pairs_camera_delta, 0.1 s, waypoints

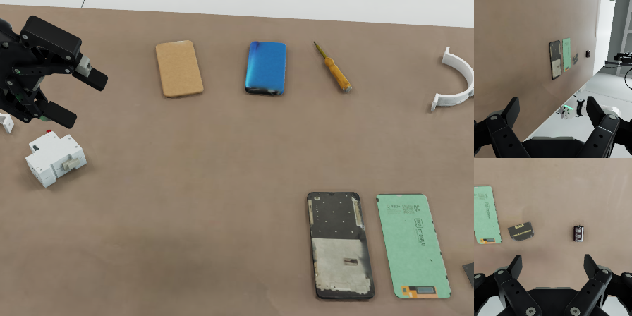R 459 29 631, 1 62 78, 100 2 -3, 88. L -177 -64 672, 80 45 40, 59 -43 -68, 87. Camera 717, 1 -62 -79

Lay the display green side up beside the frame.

R: position x=-4 y=-5 z=-17 rotation rx=+0.3 ry=-1.7 rz=-1.1 | L: position x=+1 y=-1 z=-1 rotation rx=-0.3 ry=+0.3 rz=+0.1 grip=+1
